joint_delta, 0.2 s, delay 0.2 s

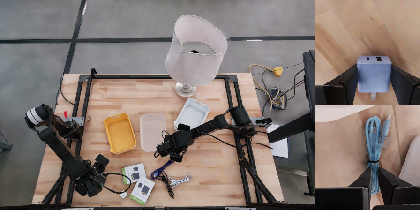R joints 15 121 83 -61 15 34, -51 -111 21, 29 -7 -96, 92 -27 30, 8. L joints -56 97 49 -42 1 -24, -220 312 16, -2 -2 -100, -85 53 1, 38. Camera -313 4 1036, 43 0 -90, 0 -100 0

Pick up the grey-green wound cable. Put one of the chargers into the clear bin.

R480491493506462532526 L500500500500500500462
